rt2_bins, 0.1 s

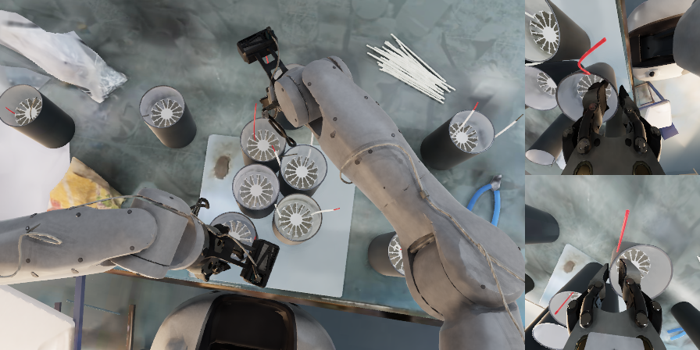R 576 32 137, 33 26 -91, 61 -79 0, 17. L 236 72 164, -6 -34 -94, -98 20 0, 16. Camera 239 7 928, 21 3 -98, 16 -99 0

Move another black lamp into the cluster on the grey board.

0 129 128 133 128 128 128 255 129 124 124 128 128 128 255
